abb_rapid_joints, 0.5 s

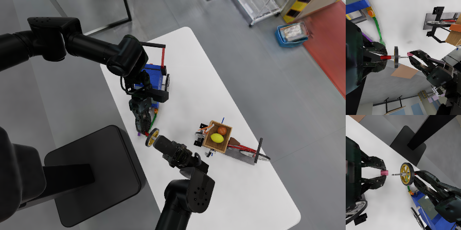R joints -72 -42 88 -82 -11 1 70, 442 -121 112, -22 36 -91, 84 54 1, 21. L joints -59 32 -63 -86 67 71 -34, 380 -8 134, -26 -68 -68, -68 -37 63, 16. Camera 449 -166 899, 10 22 -97, 91 -42 0
T_ROB_R: MoveAbsJ [-71.6,-41.9,88.4,-81.6,-11.0,0.6,69.7], vmax, fine, tool0;
T_ROB_R: g_MoveTo 21.2;
T_ROB_L: MoveAbsJ [-59.1,31.9,-62.9,-85.7,67.3,71.1,-33.8], vmax, fine, tool0;
T_ROB_L: g_MoveTo 15.7;

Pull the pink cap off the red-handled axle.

T_ROB_R: MoveAbsJ [-65.2,-40.4,88.8,-75.8,-12.2,-3.4,63.8], vmax, fine, tool0;
T_ROB_R: g_MoveTo 0.0;
T_ROB_L: g_MoveTo 0.0;
